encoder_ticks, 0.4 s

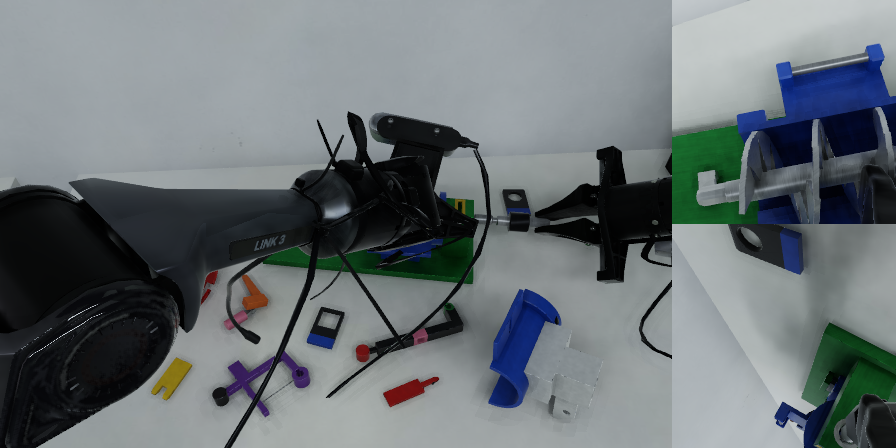R joints -7 118 -62 81 45 13, 437 -202 70, 45 65 -61, -86 14 -49, 11. L joints -45 126 -92 49 30 -62, 444 -40 88, 69 -12 -71, -30 -95 -12, 6. Camera -12 20 547, 69 4 -72, 0 -100 -5
1966,3386,1341,2972,2565,2191,11,1534,3486,1007,2601,2393,1341,6

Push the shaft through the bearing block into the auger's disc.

1986,3387,1341,2988,2554,2191,0,1532,3490,1001,2599,2397,1342,18
